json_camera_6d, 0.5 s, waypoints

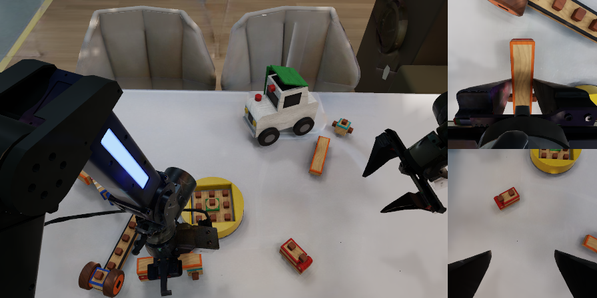R 285 78 623, -50 61 62, -14 -76 64, 77. L -111 225 662, -1 64 77, -14 -76 64, 31. Camera 702, 0 -64 -76
{"right": {"position": [0.285, 0.078, 0.623], "rotation": [-0.858, -0.230, -0.459, -0.137, -0.760, 0.636], "gripper": 0.077}, "left": {"position": [-0.111, 0.225, 0.662], "rotation": [-0.991, 0.099, -0.092, -0.135, -0.760, 0.636], "gripper": 0.031}}

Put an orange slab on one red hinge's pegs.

{"right": {"position": [0.285, 0.078, 0.623], "rotation": [-0.858, -0.230, -0.459, -0.135, -0.761, 0.635], "gripper": 0.078}, "left": {"position": [-0.116, 0.233, 0.666], "rotation": [-0.990, 0.082, -0.111, -0.135, -0.755, 0.641], "gripper": 0.000}}
